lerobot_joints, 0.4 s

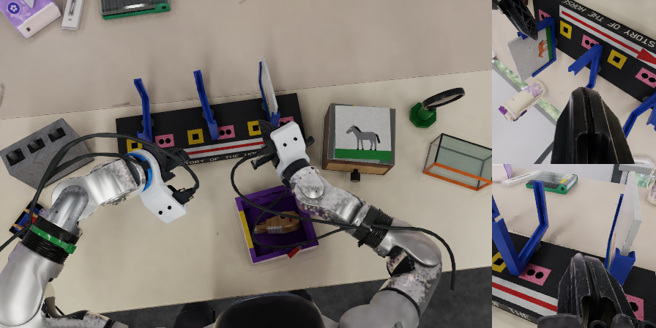R joints -43 -47 49 -10 60 13 -28, 388 -49 105, 88 40 -25, 41 -91 0, 0. L joints -81 80 -65 -8 10 -32 -40, 320 97 181, 41 -51 -75, -17 77 -61, 0. Camera 70 17 958, 28 -3 -96, -11 -99 0
{"right_j1.pos": -42.9, "right_j2.pos": -46.8, "right_j3.pos": 48.9, "right_j4.pos": -10.2, "right_j5.pos": 59.8, "right_j6.pos": 12.6, "right_j7.pos": -28.5, "right_grip.pos": 0, "left_j1.pos": -80.9, "left_j2.pos": 80.4, "left_j3.pos": -64.8, "left_j4.pos": -7.5, "left_j5.pos": 10.2, "left_j6.pos": -31.9, "left_j7.pos": -40.4, "left_grip.pos": 0}

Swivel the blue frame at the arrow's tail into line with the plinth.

{"right_j1.pos": -45.5, "right_j2.pos": -43.2, "right_j3.pos": 49.6, "right_j4.pos": -3.2, "right_j5.pos": 58.8, "right_j6.pos": 12.4, "right_j7.pos": -26.1, "right_grip.pos": 0, "left_j1.pos": -80.9, "left_j2.pos": 80.4, "left_j3.pos": -64.8, "left_j4.pos": -7.5, "left_j5.pos": 10.2, "left_j6.pos": -31.9, "left_j7.pos": -40.4, "left_grip.pos": 0}
